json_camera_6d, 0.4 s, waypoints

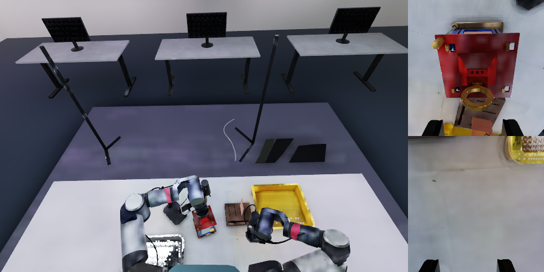R 282 553 1056, 3 68 73, 100 -1 -3, 45. L -9 411 1089, 14 67 73, -28 -68 68, 45. Camera 1337, -3 -69 -73
{"right": {"position": [0.282, 0.553, 1.056], "rotation": [0.013, -0.731, 0.682, 1.000, -0.010, -0.029], "gripper": 0.045}, "left": {"position": [-0.009, 0.411, 1.089], "rotation": [-0.949, 0.301, -0.096, -0.283, -0.675, 0.681], "gripper": 0.045}}

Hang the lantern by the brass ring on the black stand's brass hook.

{"right": {"position": [0.282, 0.553, 1.056], "rotation": [0.013, -0.731, 0.682, 1.000, -0.010, -0.029], "gripper": 0.045}, "left": {"position": [-0.005, 0.410, 1.091], "rotation": [-0.953, 0.266, -0.146, -0.294, -0.684, 0.668], "gripper": 0.045}}
